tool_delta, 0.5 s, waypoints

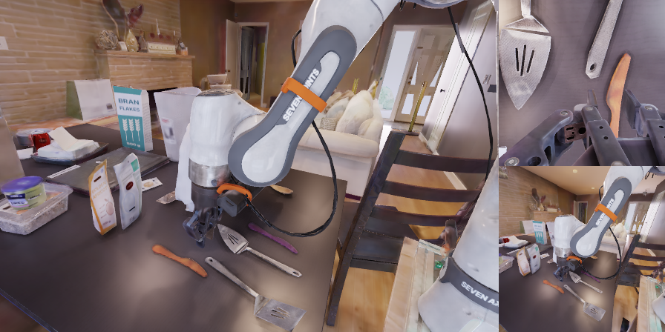R -85 400 458, -8 100 4, -44 0 -90, 31. Camera 480, 2 41 91, 100 -5 0

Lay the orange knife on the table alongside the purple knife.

R428527514498488494511
